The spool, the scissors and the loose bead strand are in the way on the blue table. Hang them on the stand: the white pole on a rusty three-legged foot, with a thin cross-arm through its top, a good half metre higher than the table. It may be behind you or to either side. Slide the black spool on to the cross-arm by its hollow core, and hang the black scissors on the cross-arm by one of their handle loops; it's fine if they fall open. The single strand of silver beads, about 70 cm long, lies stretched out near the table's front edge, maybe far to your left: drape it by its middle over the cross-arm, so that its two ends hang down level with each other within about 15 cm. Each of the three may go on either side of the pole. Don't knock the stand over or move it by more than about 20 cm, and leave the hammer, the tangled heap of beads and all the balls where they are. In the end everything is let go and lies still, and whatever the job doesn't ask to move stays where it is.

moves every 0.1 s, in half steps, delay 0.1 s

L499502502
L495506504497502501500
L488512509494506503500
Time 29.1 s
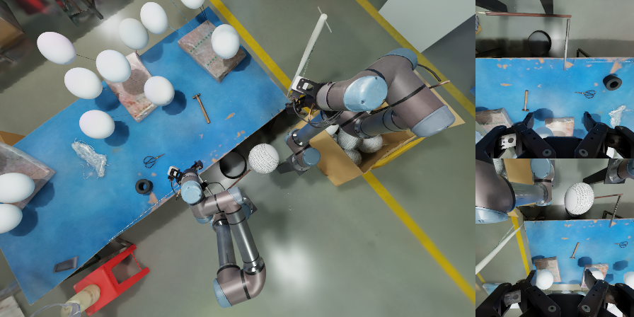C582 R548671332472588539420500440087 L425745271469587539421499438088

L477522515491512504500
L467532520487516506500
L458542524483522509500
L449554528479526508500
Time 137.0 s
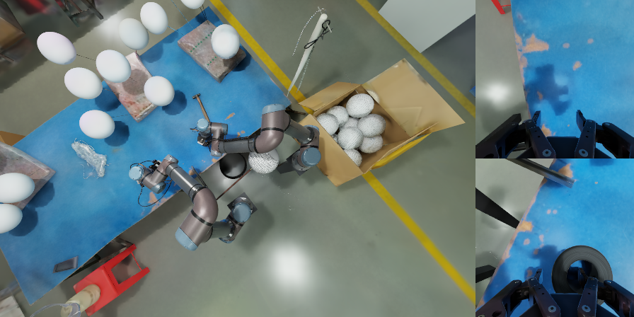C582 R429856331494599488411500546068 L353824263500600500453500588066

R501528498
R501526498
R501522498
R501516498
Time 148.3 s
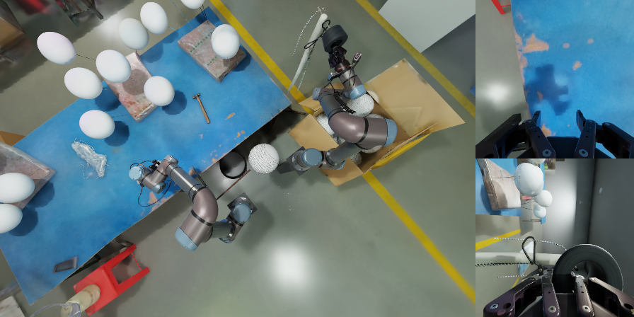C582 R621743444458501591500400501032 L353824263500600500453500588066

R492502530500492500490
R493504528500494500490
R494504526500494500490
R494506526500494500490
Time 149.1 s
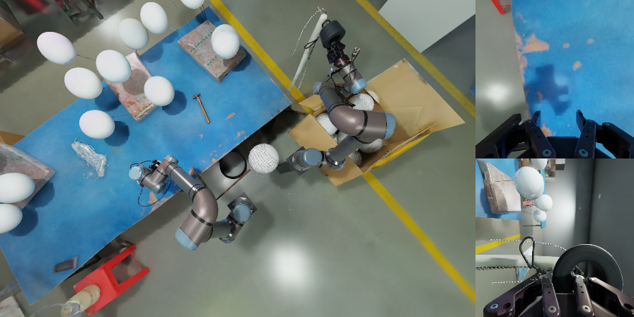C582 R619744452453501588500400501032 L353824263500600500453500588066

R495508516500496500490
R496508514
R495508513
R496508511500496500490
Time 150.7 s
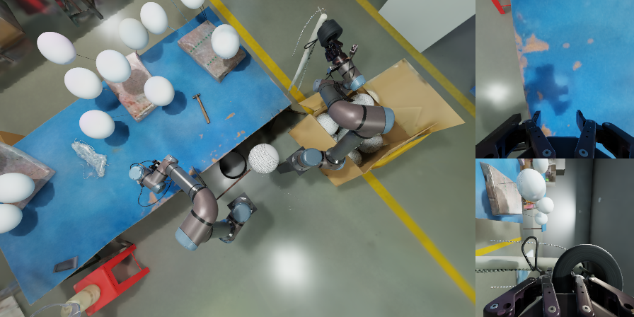C582 R617748456450502586500400502032 L353824263500600500453500588066

R498506503
R498504503500498500536
R499502502500498500536
R500502500500500500536
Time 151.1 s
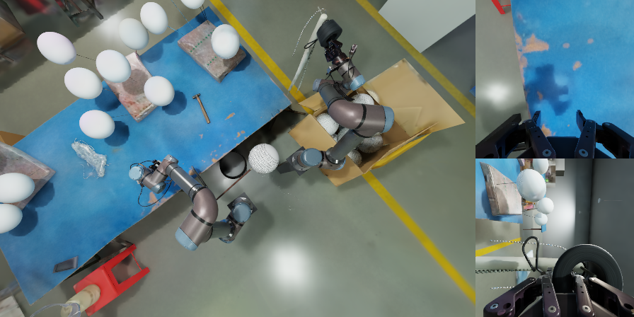C582 R617748456449501586500400501032 L353824263500600500453500588066

R500500500500500500536
R502502501500500500532
R502502501500500500516
hold
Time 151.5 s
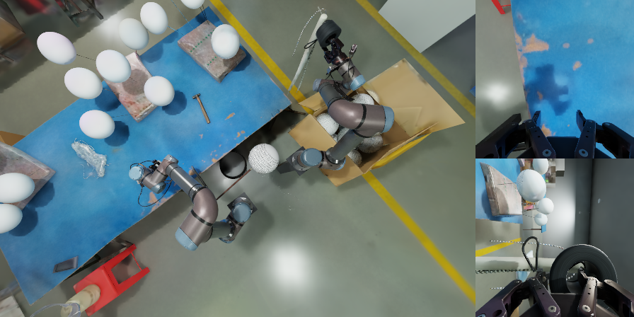C582 R617748456449501586500400501068 L353824263500600500453500588066

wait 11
R503496483500504500500
R513492443500512500500
R527490388500524500500
R540492338501534498500
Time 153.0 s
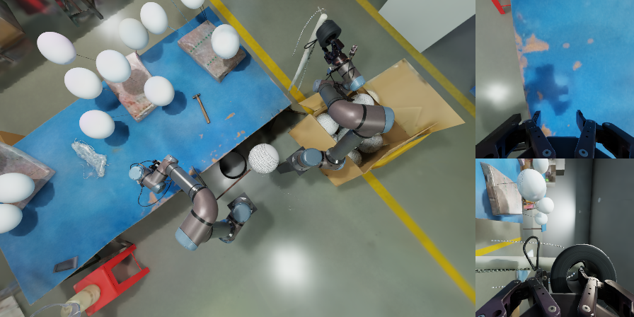C582 R618748453451501587500400502068 L353824263500600500453500588066

R548500312500538500500
R543506328500534500500
R533508373500524500500
R520506419500516500500
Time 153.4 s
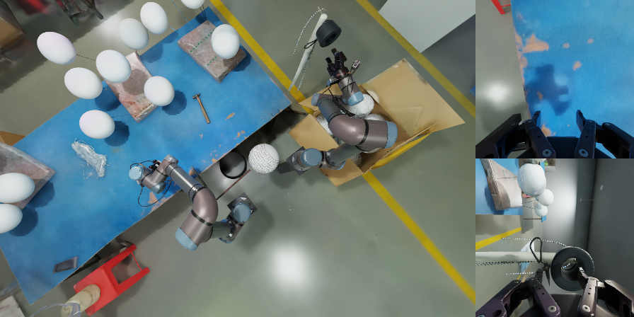C582 R623748435463501593500400501068 L353824263500600500453500588066

R509504457500508500500
R505502480
R502500489
R500500496
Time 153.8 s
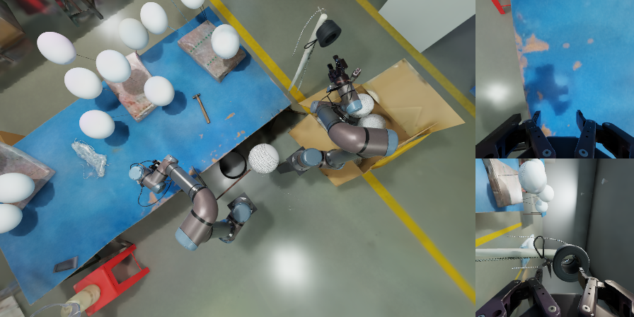C582 R625748428468501595500400501068 L353824263500600500453500588066

hold
hold
hold
hold
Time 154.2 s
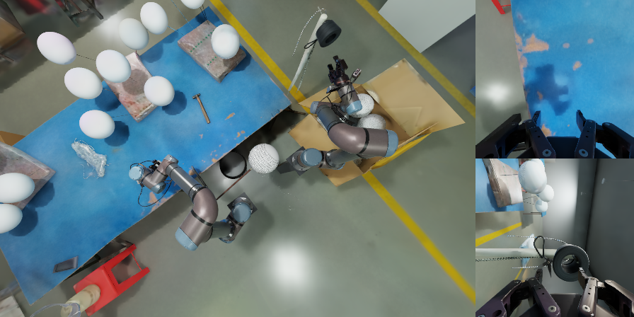C582 R625748427468501595500400501068 L353824263500600500453500588066

hold
hold
hold
hold
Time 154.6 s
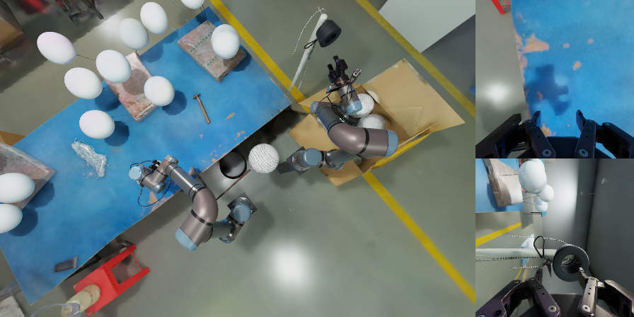C582 R625748427468501595500400501068 L353824263500600500453500588066

hold
hold
hold
hold
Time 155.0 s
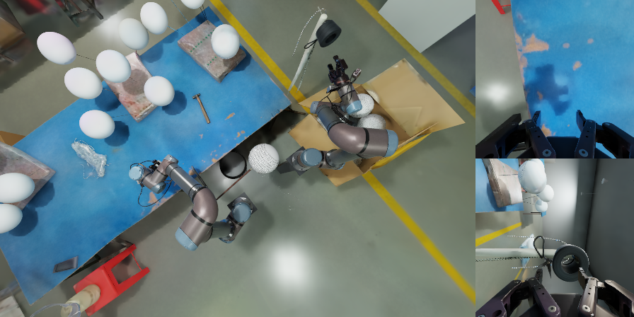C582 R624748427468501595500400501068 L353824263500600500453500588066

hold
hold
hold
hold
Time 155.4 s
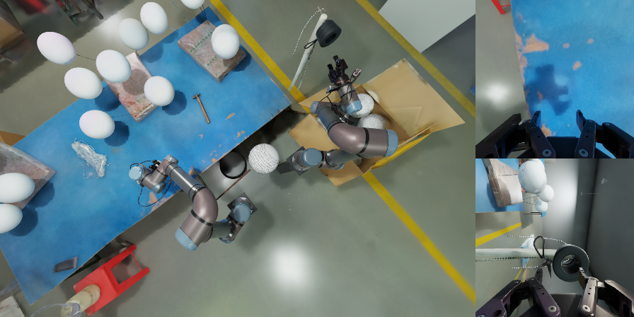C582 R624748427468501595500400501068 L353824263500600500453500588066

done
